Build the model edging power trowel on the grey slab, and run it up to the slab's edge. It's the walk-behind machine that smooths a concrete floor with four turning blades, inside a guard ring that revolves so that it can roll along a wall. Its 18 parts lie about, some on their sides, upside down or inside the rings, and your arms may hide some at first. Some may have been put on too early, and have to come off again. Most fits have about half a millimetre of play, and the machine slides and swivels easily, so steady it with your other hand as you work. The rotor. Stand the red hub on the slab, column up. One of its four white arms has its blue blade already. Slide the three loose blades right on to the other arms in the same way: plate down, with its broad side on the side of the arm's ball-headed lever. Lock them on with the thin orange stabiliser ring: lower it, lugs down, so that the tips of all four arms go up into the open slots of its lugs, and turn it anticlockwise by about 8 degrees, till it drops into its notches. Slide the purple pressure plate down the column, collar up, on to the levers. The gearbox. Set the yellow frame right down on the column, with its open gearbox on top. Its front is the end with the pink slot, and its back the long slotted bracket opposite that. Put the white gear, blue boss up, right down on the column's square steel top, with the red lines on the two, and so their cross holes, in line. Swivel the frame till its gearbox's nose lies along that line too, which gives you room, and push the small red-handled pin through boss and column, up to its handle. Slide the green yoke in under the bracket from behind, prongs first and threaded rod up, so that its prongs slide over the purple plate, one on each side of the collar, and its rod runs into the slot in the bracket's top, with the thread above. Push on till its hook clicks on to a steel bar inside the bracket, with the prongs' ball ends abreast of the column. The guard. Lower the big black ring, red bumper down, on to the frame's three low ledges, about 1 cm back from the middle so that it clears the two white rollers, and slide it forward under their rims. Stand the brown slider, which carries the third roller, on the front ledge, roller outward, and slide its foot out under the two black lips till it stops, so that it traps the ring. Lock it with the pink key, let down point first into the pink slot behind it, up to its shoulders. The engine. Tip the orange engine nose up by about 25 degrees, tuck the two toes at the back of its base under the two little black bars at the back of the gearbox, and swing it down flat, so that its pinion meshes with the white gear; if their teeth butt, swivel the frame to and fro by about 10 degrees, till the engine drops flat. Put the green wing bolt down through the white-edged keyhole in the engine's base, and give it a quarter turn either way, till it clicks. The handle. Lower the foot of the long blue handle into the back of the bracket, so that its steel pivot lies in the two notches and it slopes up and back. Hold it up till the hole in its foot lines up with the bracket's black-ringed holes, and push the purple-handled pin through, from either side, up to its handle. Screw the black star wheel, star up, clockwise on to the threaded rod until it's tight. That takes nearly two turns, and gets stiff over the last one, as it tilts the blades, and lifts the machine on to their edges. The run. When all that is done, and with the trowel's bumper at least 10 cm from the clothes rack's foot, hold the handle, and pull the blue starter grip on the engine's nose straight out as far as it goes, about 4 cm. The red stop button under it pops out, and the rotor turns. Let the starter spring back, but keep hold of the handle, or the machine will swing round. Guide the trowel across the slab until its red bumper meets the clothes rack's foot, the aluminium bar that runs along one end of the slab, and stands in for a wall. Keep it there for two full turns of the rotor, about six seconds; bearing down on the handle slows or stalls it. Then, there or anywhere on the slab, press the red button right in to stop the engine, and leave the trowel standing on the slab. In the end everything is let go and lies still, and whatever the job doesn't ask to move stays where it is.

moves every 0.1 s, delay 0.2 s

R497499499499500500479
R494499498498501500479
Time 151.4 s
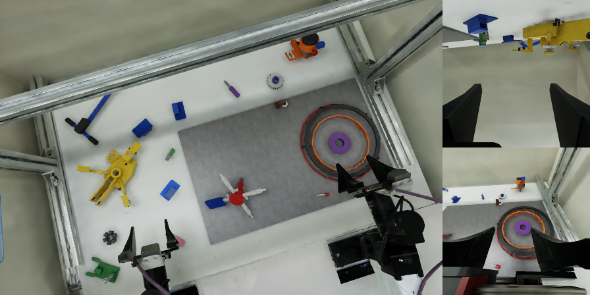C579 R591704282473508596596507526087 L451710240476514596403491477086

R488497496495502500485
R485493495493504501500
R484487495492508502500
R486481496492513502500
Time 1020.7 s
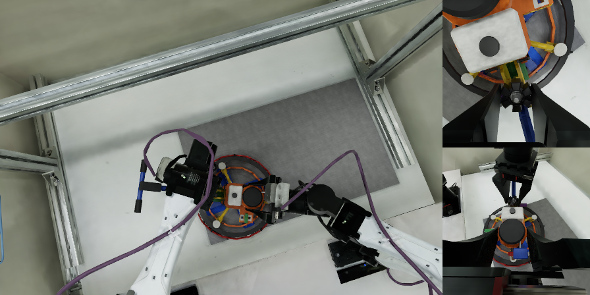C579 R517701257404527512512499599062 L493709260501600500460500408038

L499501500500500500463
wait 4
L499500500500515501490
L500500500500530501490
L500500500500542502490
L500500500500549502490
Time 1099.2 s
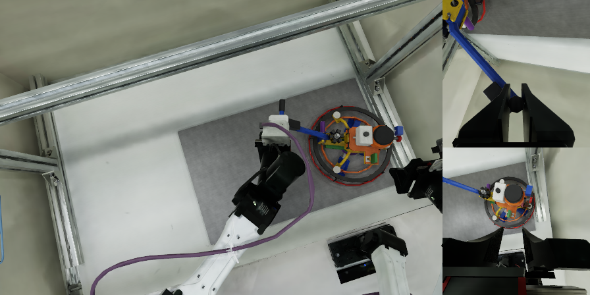C579 R612687275487566574599507512045 L538693295525549584405531510016

R499501501 L442487518504503504490
L439487523505501503490
R495503504501496500460 L438486526505500504490
R492505508502492501460 L437486527506500504490
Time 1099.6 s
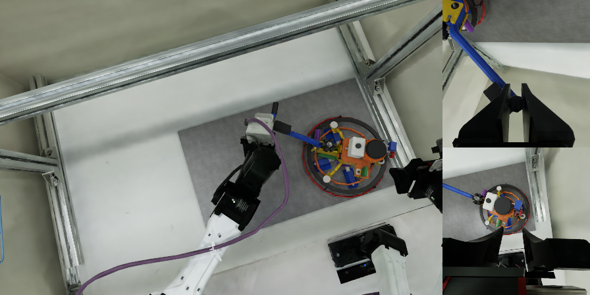C579 R612687275487566574599507512045 L531694295536551578408533520016

R485508513503485502467 L436485528507500505490
R477511518505478503500 L435485528507499505490
R471515520506473504500 L432485530507498505490
R468515521508471505500 L430485532507496506490
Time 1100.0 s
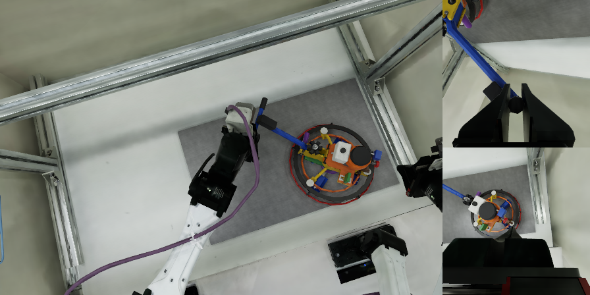C579 R611687277482565574598507517000 L521694299545551573411536529016

R467512519510470505500 L430486534506495506490
R466511518511470505500 L431486536507494506490
R464509514513470506500 L433488538506494505490
R463509512514470506500 L434490536505494504490
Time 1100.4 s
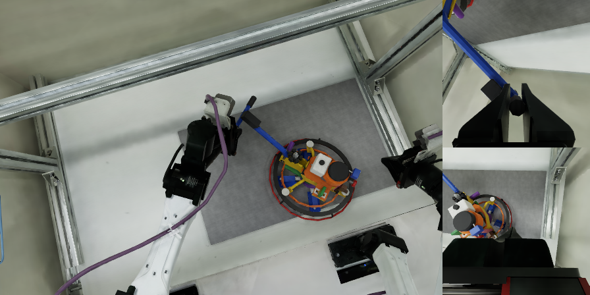C579 R604693282462561569591511540000 L509693303552550569415535539016

R462509509514470507500 L440491532504494504490
R462508507515470508500 L448493526503495504490
R462507504515470509500 L463495516502494505490
R464507501515472510500 L475496509500495505490
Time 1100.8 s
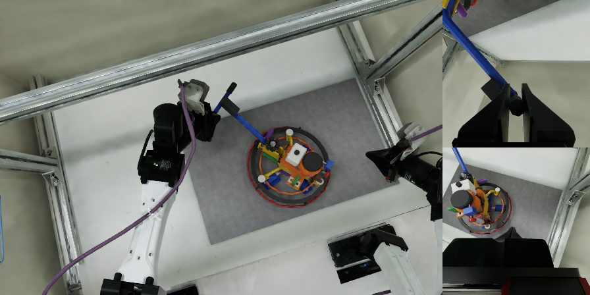C579 R596696286442552562577511563000 L495691312553547571415533542016

R471504498512478508500 L485499503499495504490
R474502496511481508500 L487500502498496504490
R477501495510483507500 L487500502499495504490
R477503493508484507500 L487499503500495504490
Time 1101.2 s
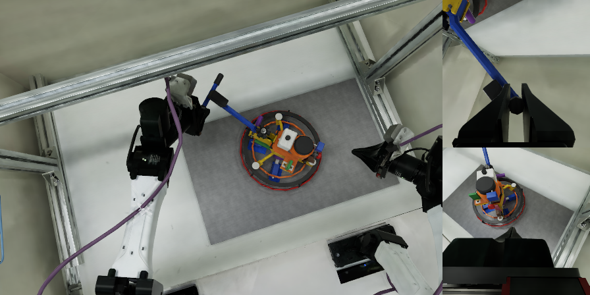C579 R588699288426542553561507579000 L490690315552546572415532541016

R479505492506485507500 L487498503501496503490
R482504492505488506500 L487497504501496503490
R484503492504489506500 L489496504502496503490
R483504491504489506500 L491496504502497502490
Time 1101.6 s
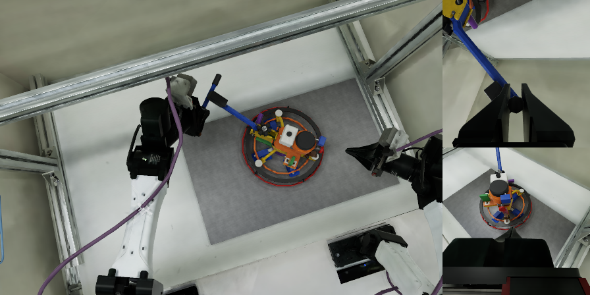C579 R584699288419535547552503586000 L489691315551548571414532540016

R482505491504488507500 L495496503502498502490
R483505490503489506500 L496496502
R487504491502492505500 L499496501
R490502491501494504500 L500497501
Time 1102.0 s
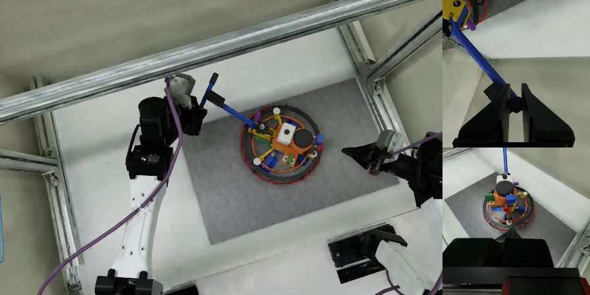C579 R582699288415531543545500589000 L487691315548549573412530538016

R491503491500495504500 L501497500
R491503491499496504500 L503497499
R492504491498496504500 L503497499
R493503492498497503500 L503497499
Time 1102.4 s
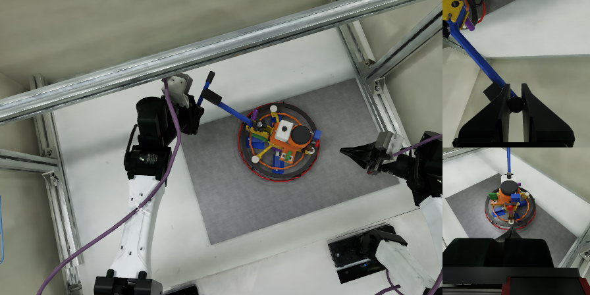C579 R581699288414529541543499590000 L486691316546550574411528536015

R496500495499498502500 L503497499
R497500497 L503497499
R499501498 L503498499
L503498499
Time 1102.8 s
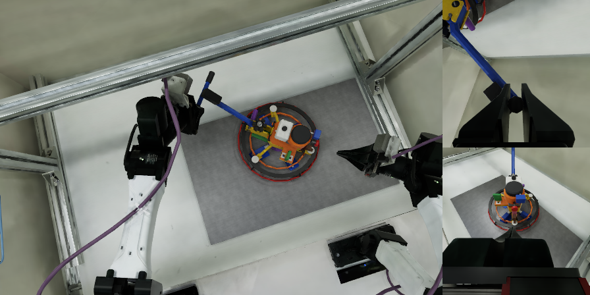C579 R579700286412526539540500592000 L486691316546549574411528536015

L502498499
L502498499
L502498499
L502498499
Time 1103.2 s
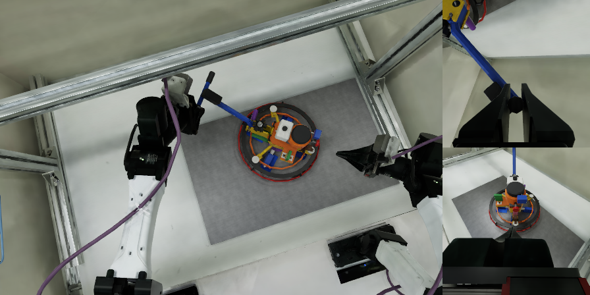C579 R579700286411526538540501592000 L486691316546549574411529536016

L501498499
hold
hold
hold
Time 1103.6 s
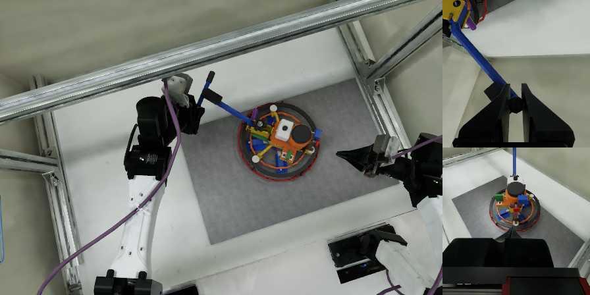C579 R579700286411526538540501592000 L486691316547549574412529537016

hold
hold
hold
hold
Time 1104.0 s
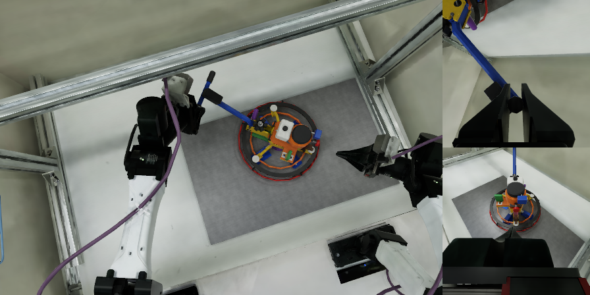C579 R579700286411526538540501592000 L487690316547549574412529537016

hold
hold
hold
hold
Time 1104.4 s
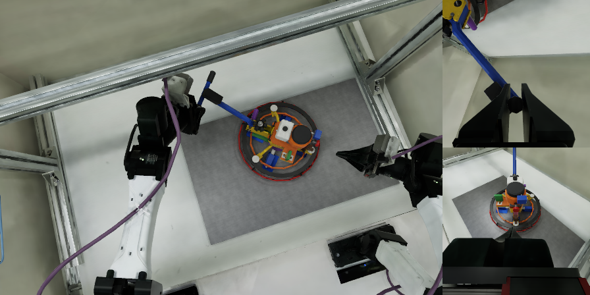C579 R579700286411526538540501592000 L486690316547548574412529538016

hold
hold
hold
hold
